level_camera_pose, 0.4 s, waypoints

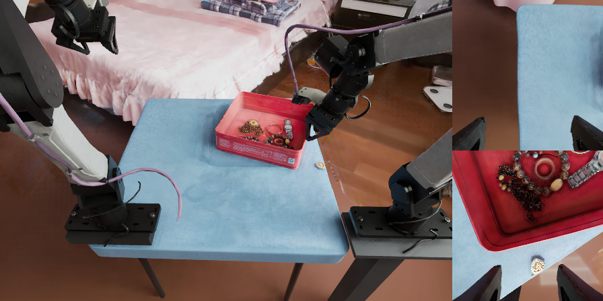R 213 454 536, -27 95 13, 63 7 77, 42. L -297 252 609, 2 89 46, 100 0 -4, 63. Camera 562, -2 69 72, 100 3 0
R553614384473595513563507577042 L426563402502589546600500496063

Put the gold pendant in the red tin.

R562619380453588508519501598043 L426563402502589546600500496064
